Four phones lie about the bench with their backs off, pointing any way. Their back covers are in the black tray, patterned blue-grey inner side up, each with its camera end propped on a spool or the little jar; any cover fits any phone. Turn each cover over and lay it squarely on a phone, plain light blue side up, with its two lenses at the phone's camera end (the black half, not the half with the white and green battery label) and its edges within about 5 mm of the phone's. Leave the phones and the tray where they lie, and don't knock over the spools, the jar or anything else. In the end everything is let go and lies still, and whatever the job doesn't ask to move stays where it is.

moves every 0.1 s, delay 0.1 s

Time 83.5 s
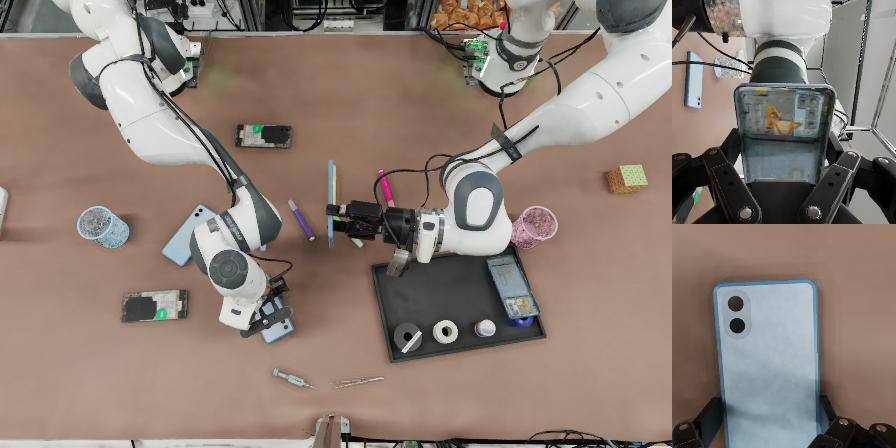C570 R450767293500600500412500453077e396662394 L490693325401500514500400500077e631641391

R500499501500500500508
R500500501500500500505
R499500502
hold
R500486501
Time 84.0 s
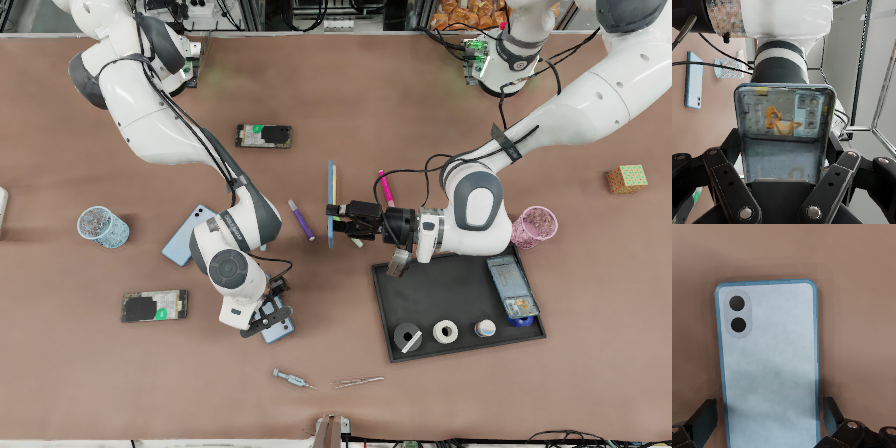C570 R450767293500600500412500453085e395661394 L490693325401500514500400500077e631641391

R500471500
R502452503500501500500
R502439508501503500500
R505439515502506494500
R508444520502508488500
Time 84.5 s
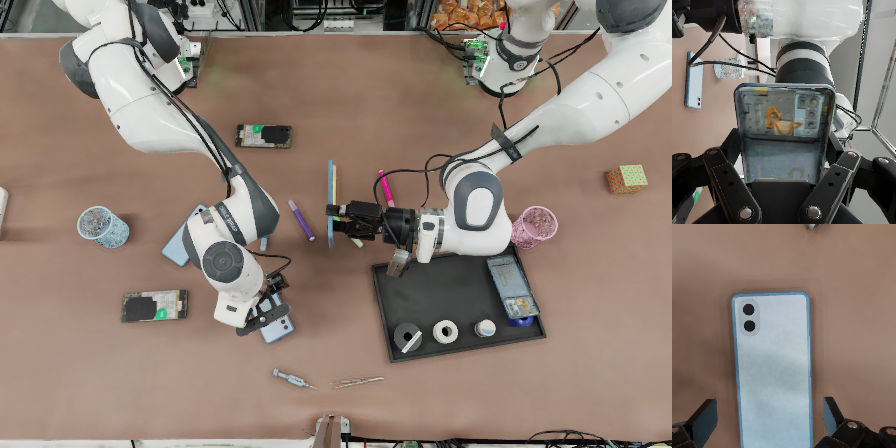C570 R451754293500600498412499453085e394654396 L490693325401500514500400500077e631641391

R510454525503509481500
R510460525503510476500
R510464526504510474500
R510465527503508473500
R513465527503507473500
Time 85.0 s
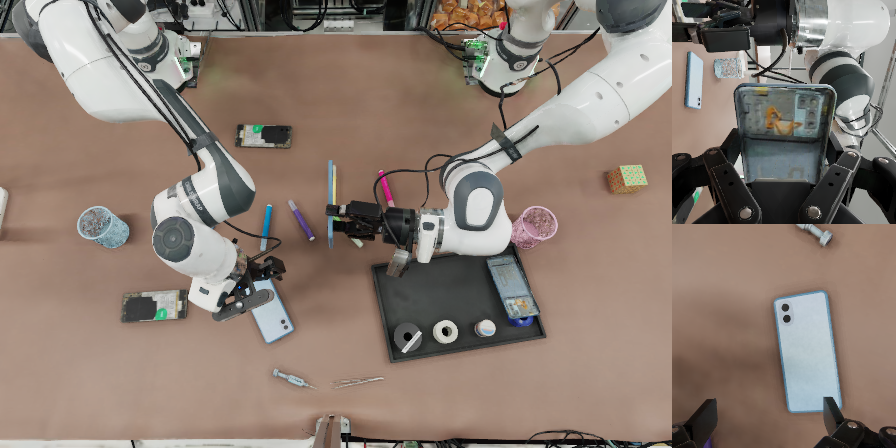C570 R455736299524597500410523463085e385635400 L490693324401500514500400500077e631641391

R514464527503507473500
R516464526503507474500
R516464524503507474500
R517464523503507474500
R518464522503507474500
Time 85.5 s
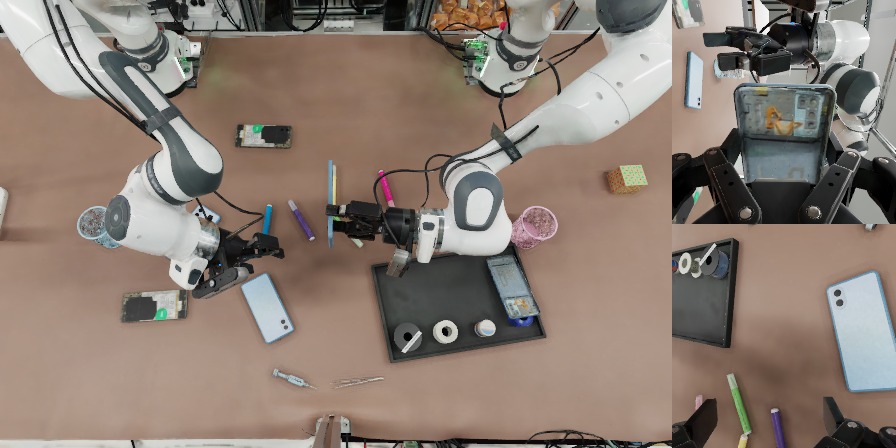C570 R461723310555583502420554473085e373623406 L490693324401500514500400500077e631641391

R518464520503506474500
R518464519504506474500
R519464517504506473500
R520463516504507473500
R522463514505507473500
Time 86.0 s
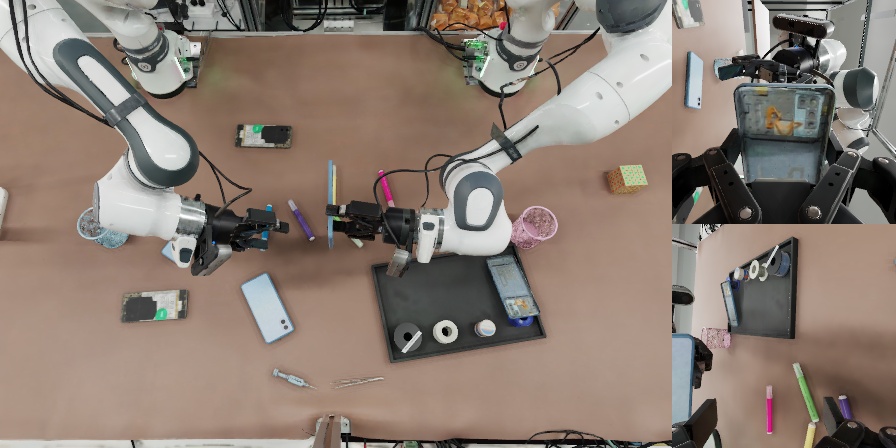C570 R468712321580560503441579482085e363618409 L490693324401500514500400500077e631641391

R524463513505507473500
R527464510505506473500
R529464508506505471500
R532465504507505470500
R533465501507504469500
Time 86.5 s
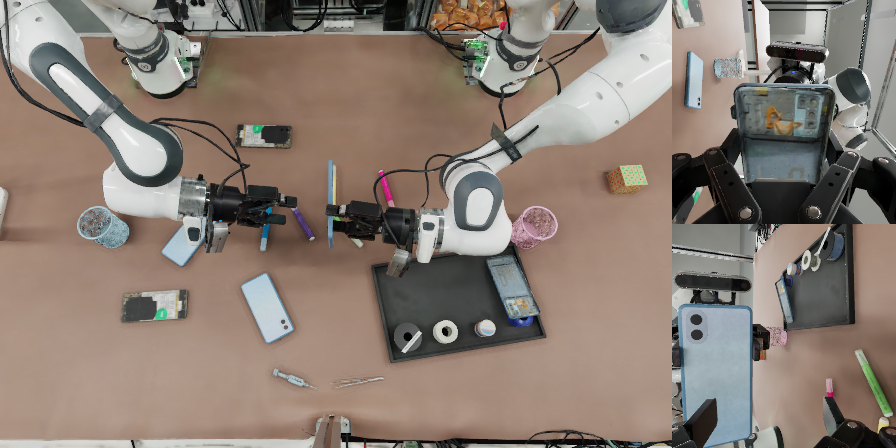C570 R477704332594535503465593492085e355618410 L490693324401500514500400500077e631641391

R524469493505504475500
R522471488504504477500
R521472485503504479500
R521471483502504480500
R517472479501504483500
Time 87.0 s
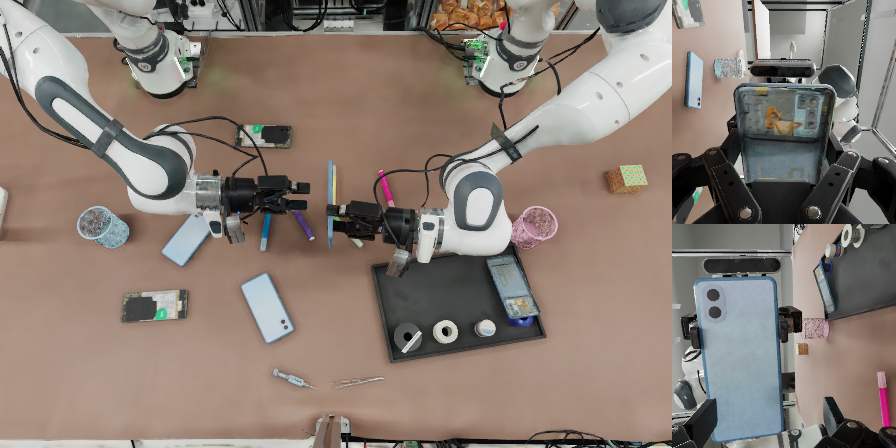C570 R486701339599515504485599499085e351625404 L490693324401500514500400500077e631641391

R515475475500504487500
R514477473500505489500
R515478473500505491500
R515479474500505492500
R512480474499505493500
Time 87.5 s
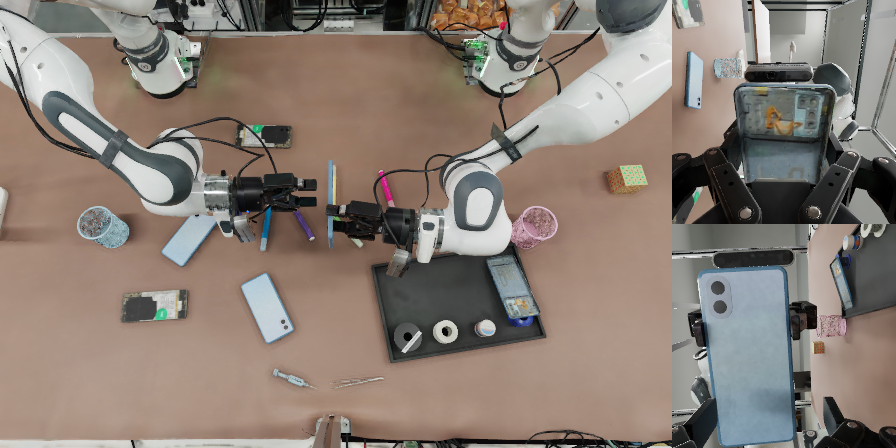C570 R491698340600506504494600500085e350629401 L490693324401500514500400500077e631641391

R509481474499505493500
R507483473499505494500
R506484472500505494500
R506484472500505494500
R506484473500505494500
R506485473500505494500
R506485473500505494500
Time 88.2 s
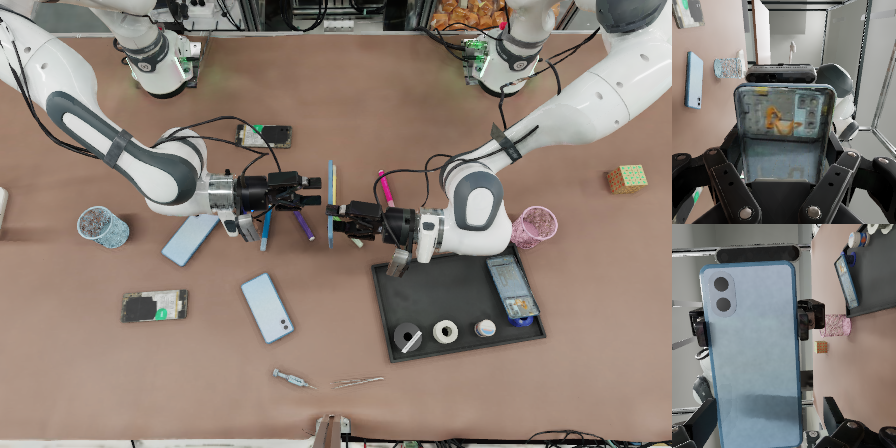C570 R493697340600505505495600500085e351630400 L490693324401500514500400500077e631641391

R505487475500505495500
R504491481500504496500
R503494488500502498500
R502497495
R502499500
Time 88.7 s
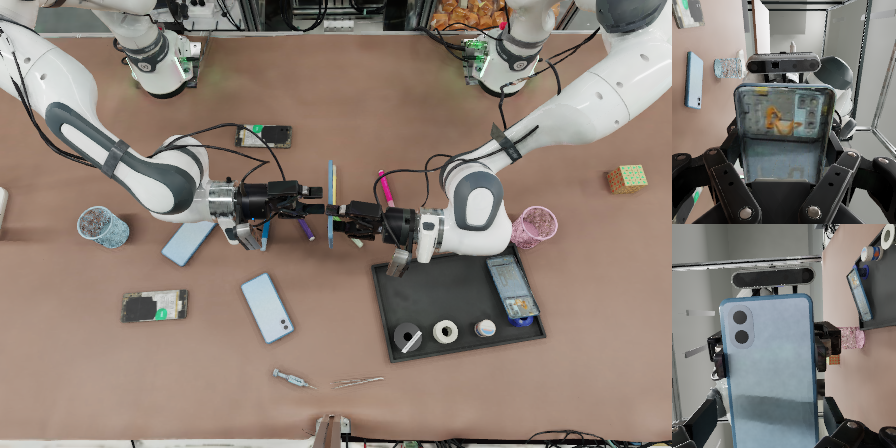C570 R495694333600500500500600501085e352633398 L490693324401500514500400500077e631641391

R502500503
R502500503
R501501503
R500501502
hold
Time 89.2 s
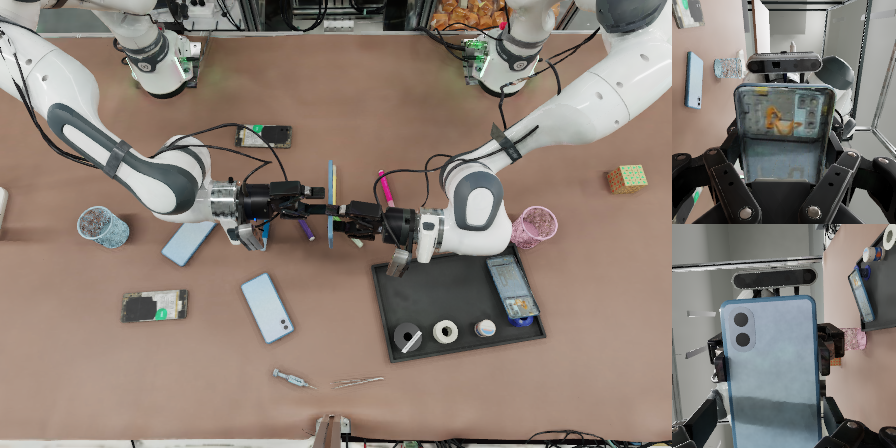C570 R496693333600500500500600501085e352634398 L490693324401500514500400500077e631641391

hold
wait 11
R499500502
R500500502
R500501503
R500501503
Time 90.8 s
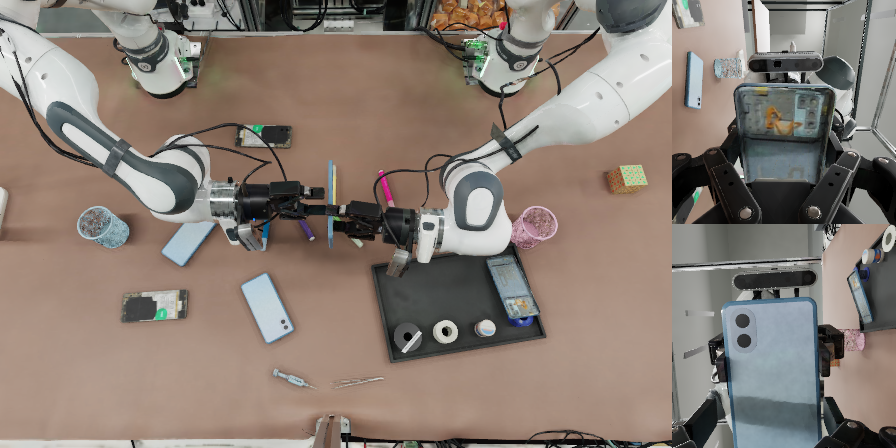C570 R495693333600500500500600500085e352633398 L490693324401500514500400500077e631641391

R500501502
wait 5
R501500501
hold
hold
R501500500
R501501500
R501501500
R502500500
R502500499
R502500499
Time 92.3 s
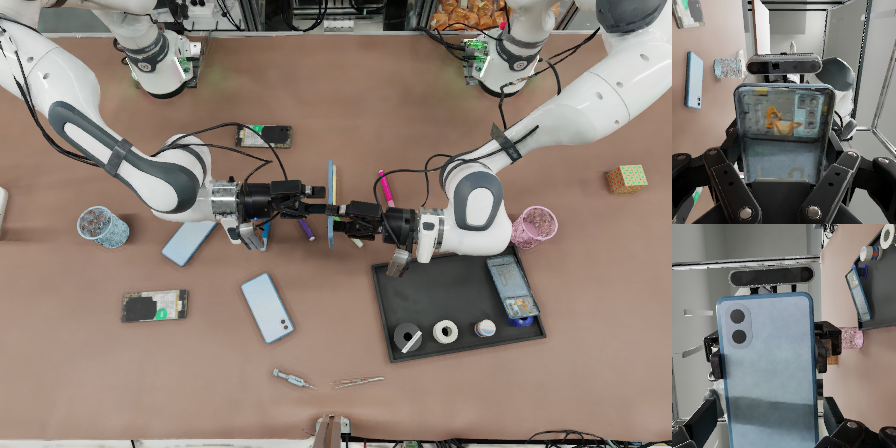C570 R496694334600501501499600500085e353633398 L490693324401500514500400500077e631641391

R502500498
R503499498
R503499498
R503499498
R503499497
R503499496
R503499496
R504499496
R504500497
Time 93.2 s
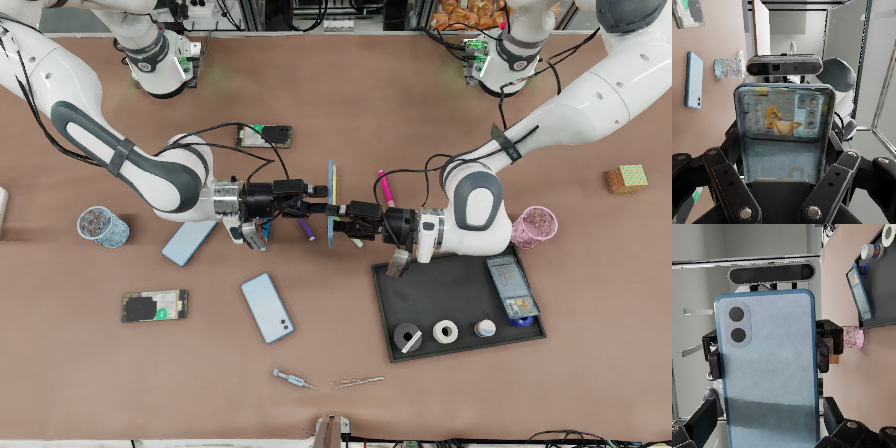C570 R497694334600501501499600500085e353633398 L490693324401500514500400500077e631641391

R504501498
R504501498
R504501498
R502501497500501499466
R500502497500501500466
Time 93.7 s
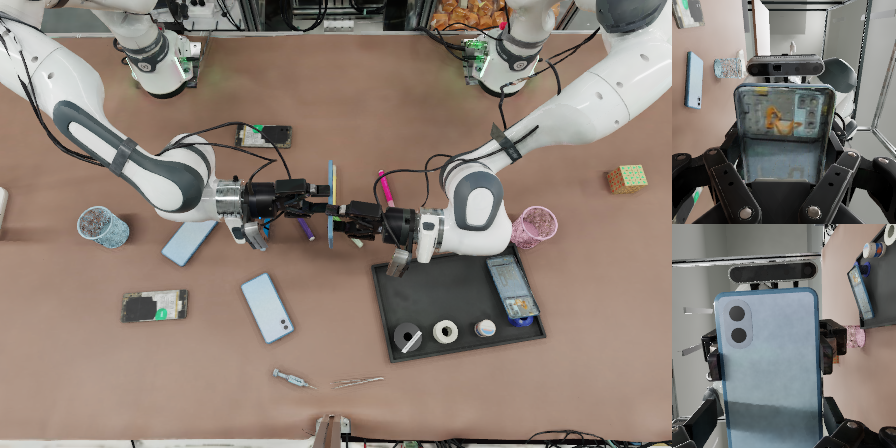C570 R498694334600501502499600500085e354633398 L490693324401500514500400500077e631641391

R499502497500502500467
R499500497500501499474
R499500497500501499474
R499500497500501499474
R499500497
R499500497
R499500497
R499500497
R499500497
R499500497
R499500497
R500500497
R499500497
R500500497
R500500498
R500500498
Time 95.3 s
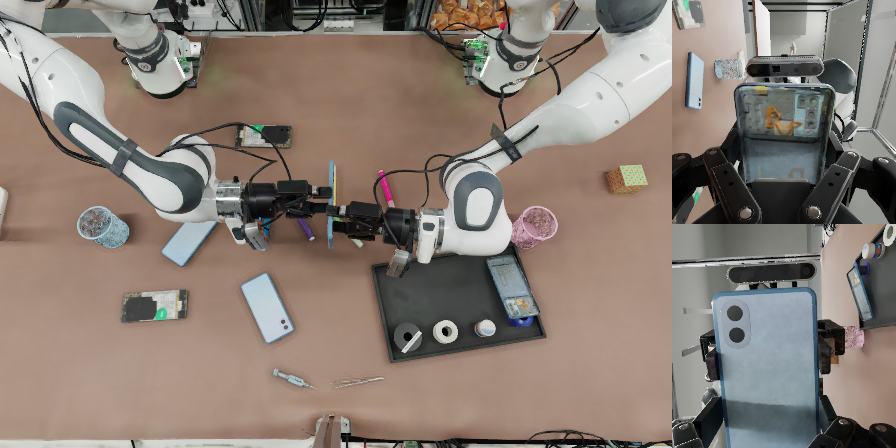C570 R498694334600501501499600500078e354633397 L490694324401500513500400499077e631641391

R500499498
R499499498
R499498498 L499498501
R499498498 L499498502
R499498498 L500498502500500500514
R499498498 L500499502500500500507
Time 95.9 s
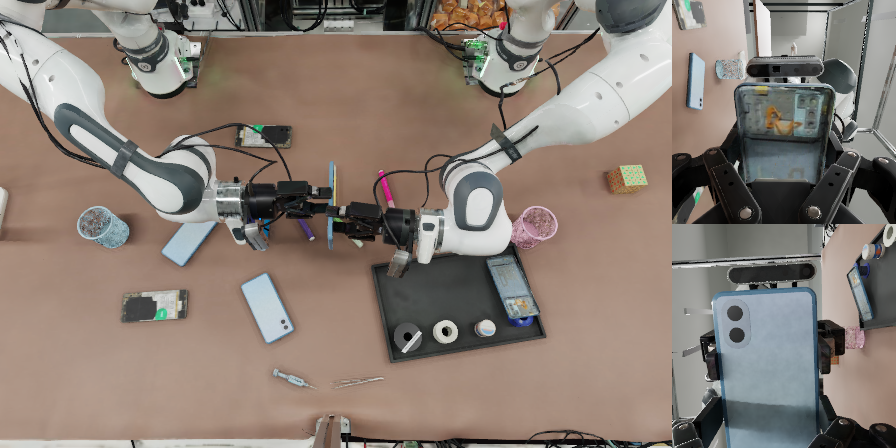C570 R498694334600501501499600500078e354634397 L490694324401500513499400499077e631641391

R499498499 L500499502500500500507
R499499499 L501499502500500500505
R502501506 L511500500
R505502510 L521501498
R496503510500498502490 L533503497500499495500
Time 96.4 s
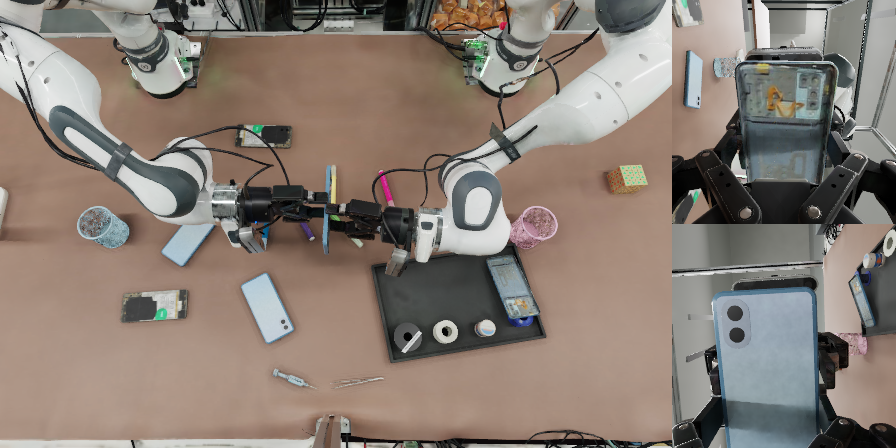C570 R497693331600499499501600500078e353634397 L490693325401500514500400499084e631641391

R485504509501498503490 L544506497499498490500
R471508504506499509490 L550510497499498484500
R459510500511499514490 L553513498499499480500
R451512498515499519490 L552515499500499478500
R448515498516499523490 L551516499500498477500
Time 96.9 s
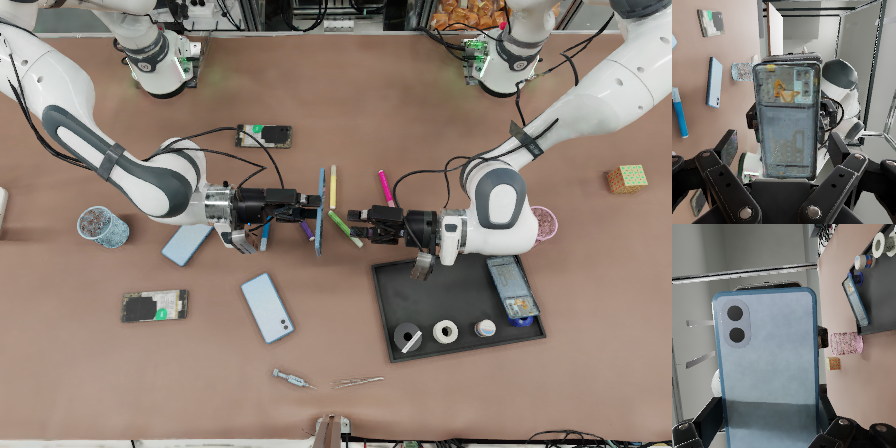C570 R493694330600500497500600505078e351634398 L501695321401507511493400500084e635636394

R448517498517499525490 L550518498500498477500
R450518499517500526490 L550519498500497477500
R450519498517501526490 L550520496500497477500
R450518498517502526490 L551520495500496477500
R450519497517503525490 L551520494500496477500
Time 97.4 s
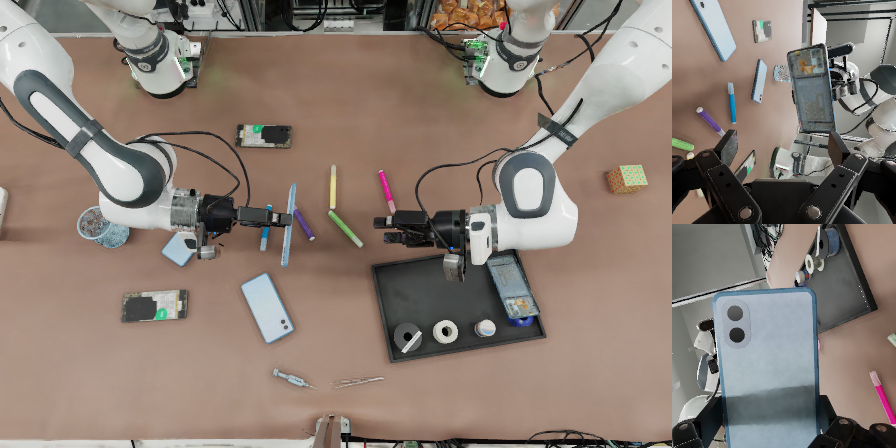C570 R474700324597525497477593527078e351622406 L518700319406533509467406501084e635623403

R451518496517504525490 L550520493500496477500
R451517496517505524490 L549520493500495477500
R451516495517506524490 L547520492499495478500
R452514494517507523490 L546520492499495478500
R452513492517508523490 L546520491499495477500
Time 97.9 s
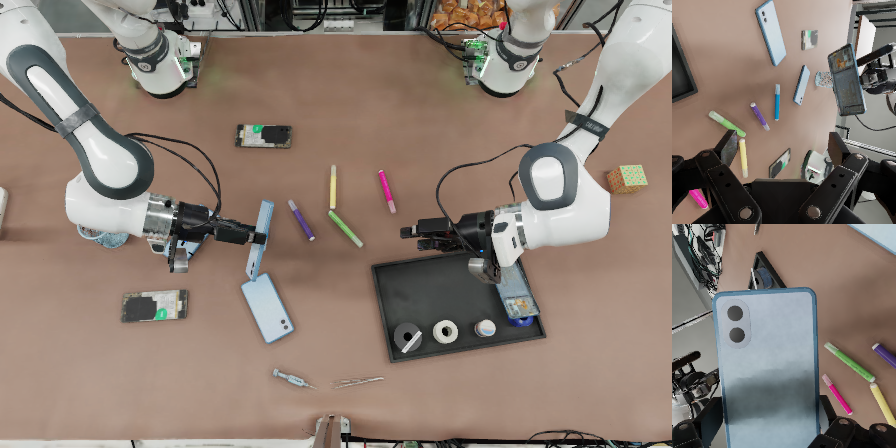C570 R460708319589546498460580545078e354616411 L533706316415552506448415500084e634617408

R452512490516509523490 L546520491499495477500
R452511489515510522490 L546519490498494478500
R452511489514511522490 L545519490498494478500
R451510489514512522490 L546519491498494478500
R451510489514512522490 L546519491498494478500
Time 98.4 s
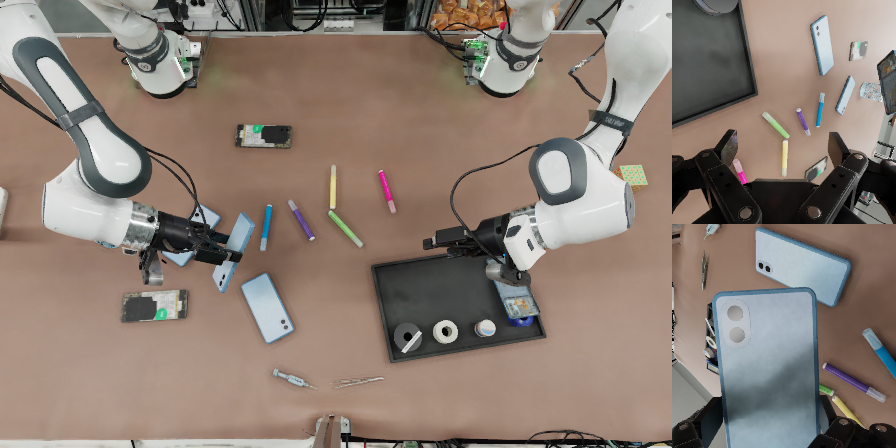C570 R442716314573568498449556565078e358614413 L549713312431573502427431498084e630613412

R451510488513513522490 L546519490498494479500
R451510487512514522490 L545519490497494479500
R451510487512515523490 L545519490497494479500
R451511487511516523490 L545519491497494479500
R451511486511516522490 L545519491497494479500
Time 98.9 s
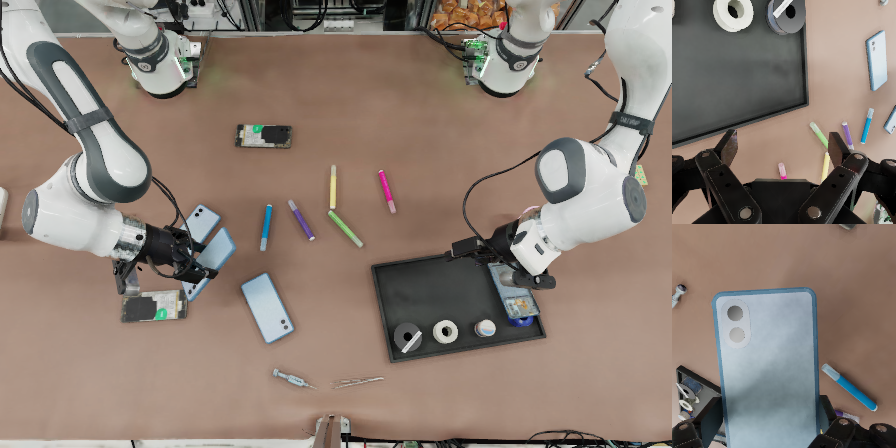C570 R427724308555583498451534580078e362615412 L565720308451587497413451495084e627612414

R451512485510517522490 L544519491497494480500
R450514484509517522490 L544519490497494480500
R450517482508518522490 L544519490497495480500
R451518481507518522490 L543520490497495480500
R451519481506519522490 L542521489497495480500
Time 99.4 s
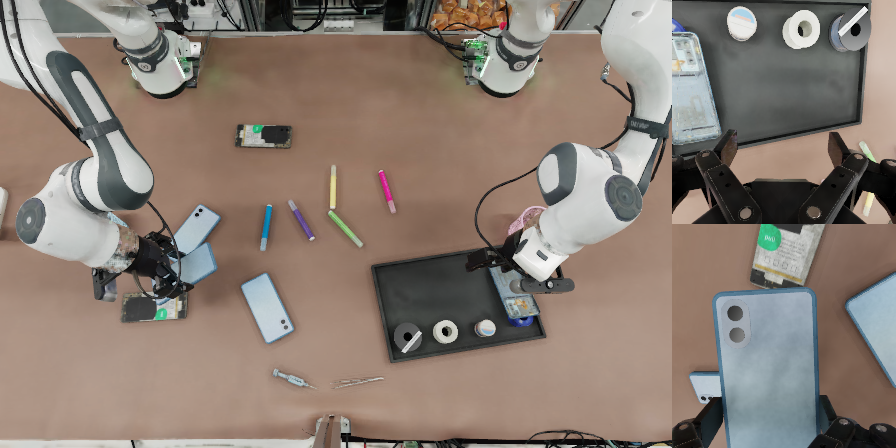C570 R412731304534594499462515591078e366617410 L580727304473596493404473491084e624612413

R451519480505519523490 L540523488496495481500
R451519480504519523490 L539526486496495481500
R452518480503519523490 L538529485496495482500
R452519480502519519490 L536532485497496487500
R452519480502519516490 L534533484497497492500
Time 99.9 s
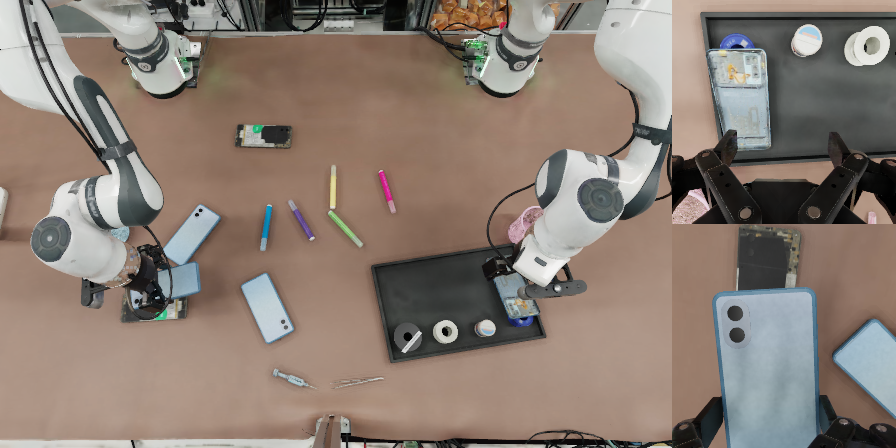C570 R398741299512599499480503598078e370623405 L595734302496599490401495486084e621613412

R453521480501514511490 L533534482498498496500
R454521481501509509490 L533534482498498497500
R463513484500506508490 L524527483498499498500
R469511485499504507490 L519525483
R474509486499503506490 L514523484498502498500
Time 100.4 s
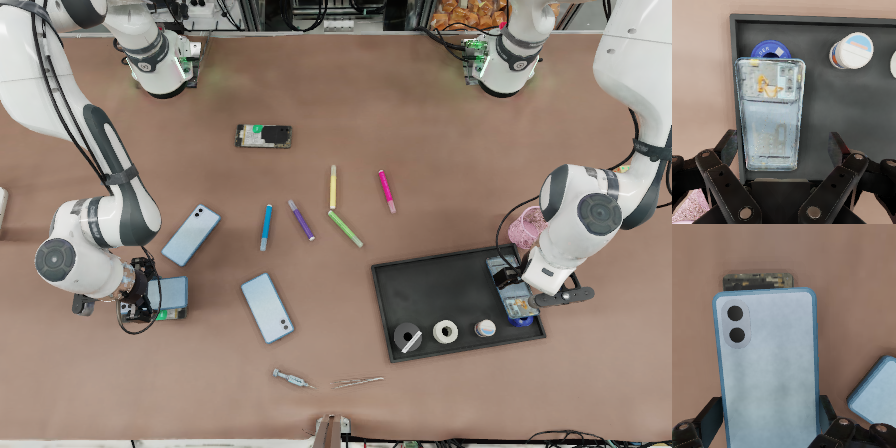C570 R387752295506600501491500600078e370630400 L604745299500599489402498482084e622618407

R476508487498503506490 L513522485498502498500
R477505488498502506490 L511519486498503498500
R479504489498502506490 L510518487499503498500
R481503490498502506490 L509516488499502498500
R482501490498501506490 L508515488498502498500
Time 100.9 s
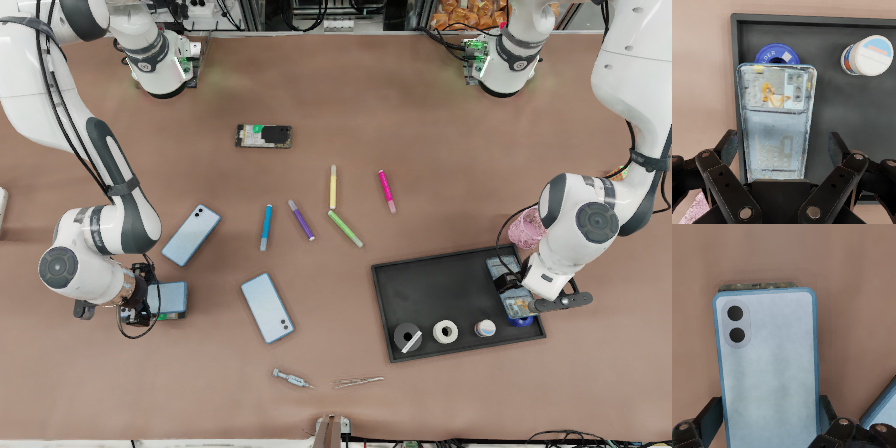C570 R384759293505600501492500600078e370634397 L606750298500599489402498482084e622621404

R482501491498501505490 L508515488498502498500
R482498491498501505490 L508513489498502498500
R483495491499501505490 L508511490498502497500
R483493491499501505490 L508509490498502497500
R484492492499501505490 L507507490498502498500
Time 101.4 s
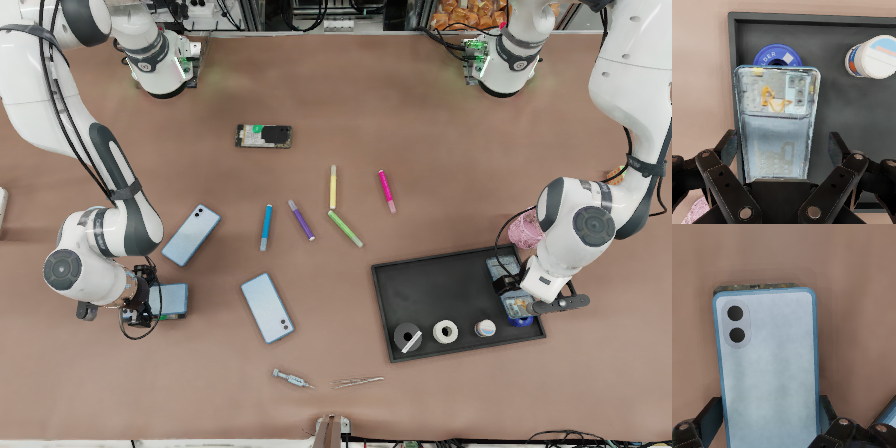C570 R384762293505600501493500600078e370636396 L607753297500599489402498482084e622623402

R484492493499501505490 L507507490499502498500
R484492493499501505490 L507507490499502498500
R486494495499501505490 L507508490499502498500
R488495496499501505490 L506508492
R489496497500501505490 L504507494
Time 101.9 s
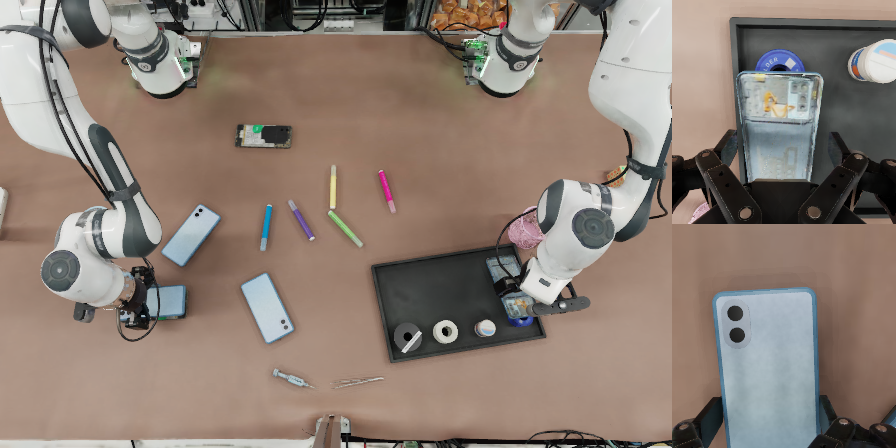C570 R382761292504600500493501600078e370636396 L608754296501599488401499483084e623624402

R489496497500501504490 L502505496
R490497496500501504490 L502503496
R490496496499501504490 L502502497
R490496496499501504490 L502502497
R490496496499501504490 L502502497
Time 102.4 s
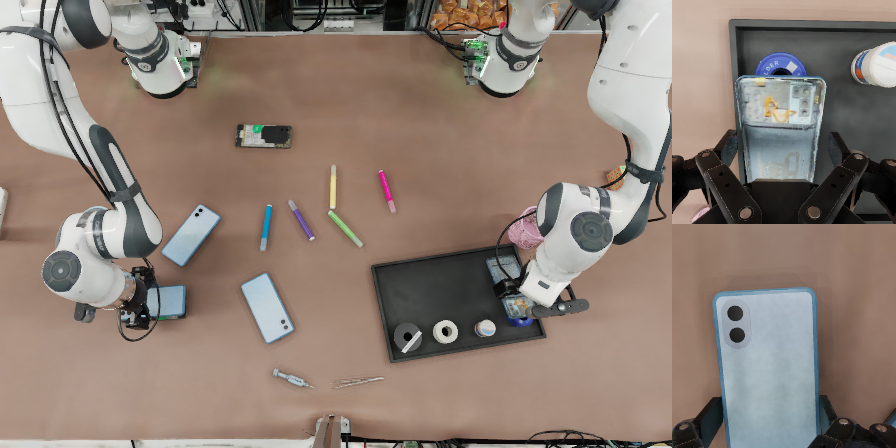C570 R382762292504600500492500600078e370637396 L608756295501599488401499483084e623625401

R490496496499501504490 L502503497
R490497496499501504490 L502503497
R490497496499501504490 L501503498
R491496496499502504490 L501502499
R493496496499502503490
R493496496499502503490
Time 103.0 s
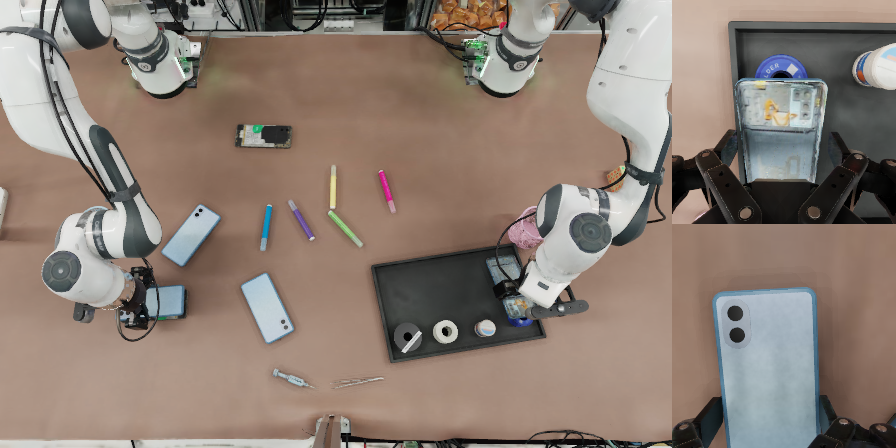C570 R381762292503600500492500600078e370637396 L608757295501599488401499484084e623626400

R495497497500502502490
R497498499
hold
hold
hold
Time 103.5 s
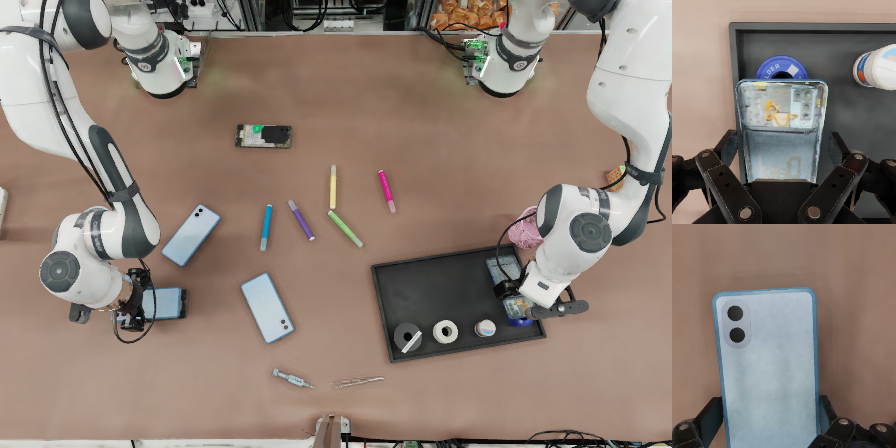C570 R380761291501600499494501600078e370637396 L608757295501599488401499484084e623626400

hold
hold
hold
hold
hold
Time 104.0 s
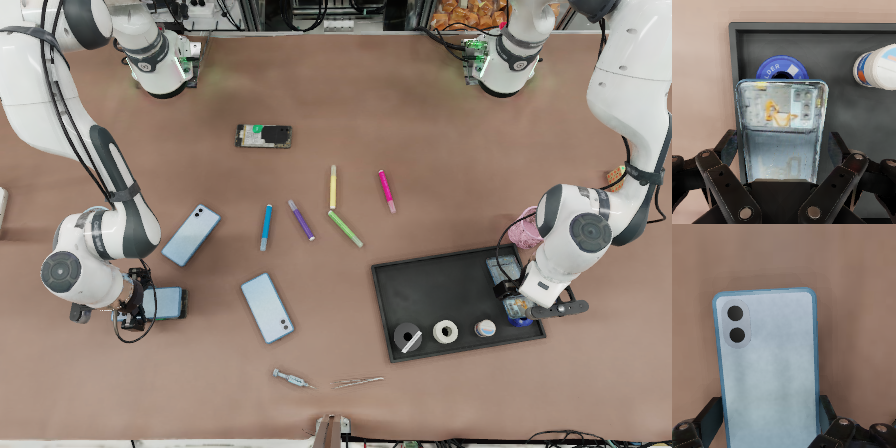C570 R380761291501600500494501600078e370637395 L608757295501599488401499484084e623626400

hold
hold
R503503499
R506505499499500499490 L500501500
R507507498
R508508498 L500502499
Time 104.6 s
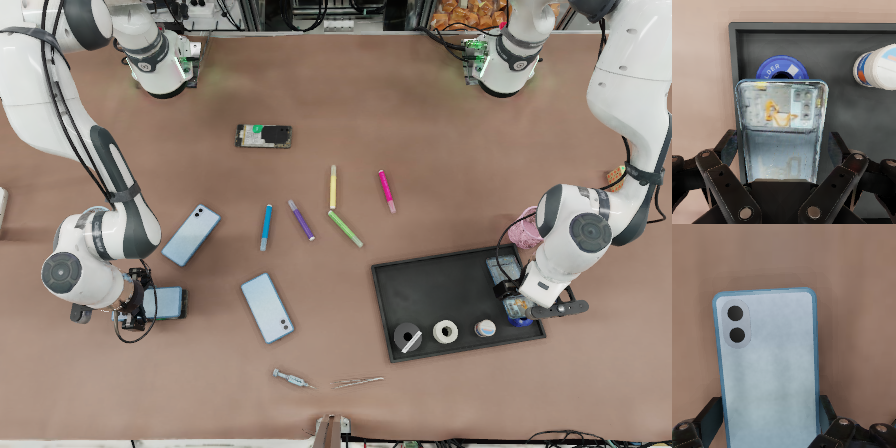C570 R380762291501600500494500600078e370637395 L608757295501599488401499484084e623626400

R507506497
R505505497 L500502499
R504503496
R503502496 L500502499
R503502496
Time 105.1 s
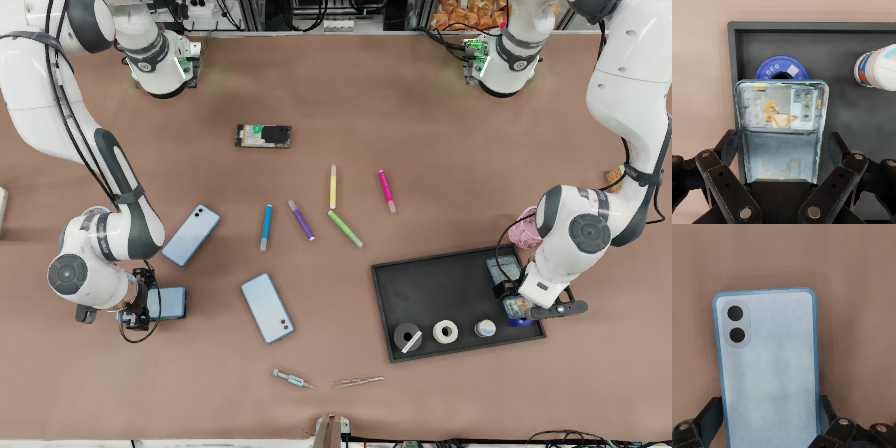C570 R381764292501600501493499600078e371638395 L608757295501599488401499484084e623626400

R503502496 L500502500
R503503497
R503503498 L500501500
R502502500 L500501499
R502502500 L500501499
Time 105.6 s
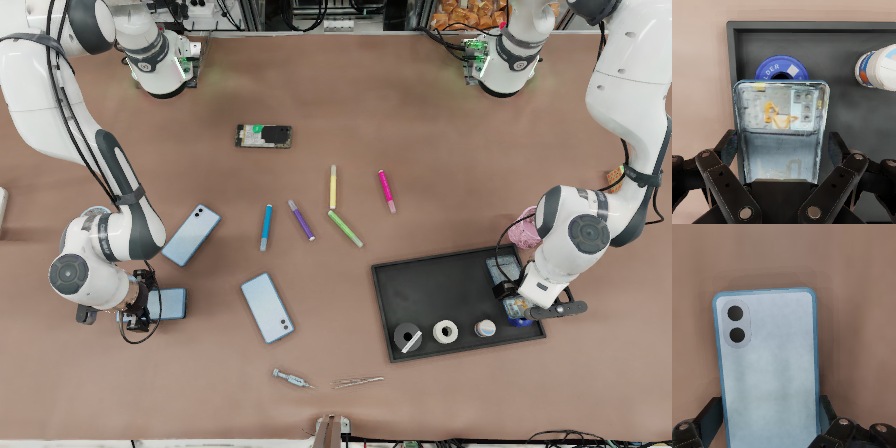C570 R381764291501600499494501600078e371639395 L608758295501599488401499484084e623626399

R502501500 L500502499
R502501500 L500502500
R502502500 L500502500
R502502501 L500502500
R501502501
